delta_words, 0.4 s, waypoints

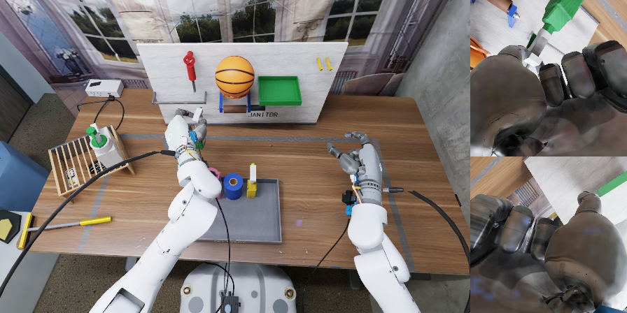R 296 621 425, -43 50 75, -87 0 -50, 53, tips -62 -129 237, -60 -194 238, -27 -138 139, -6 -140 136, 14 -147 129. L -117 603 507, 33 59 74, -92 2 39, 16, tips -56 144 234, -58 171 237, -27 136 142, -7 138 139, 12 145 130. Camera 853, -1 85 52, 100 1 0

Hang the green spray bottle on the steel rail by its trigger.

R tipaway 0 close 1t500501500i500499500 L left 64 down 16 away 23 tipaway 5 ccw 13 tipright 3 close 16t500500500i500499500
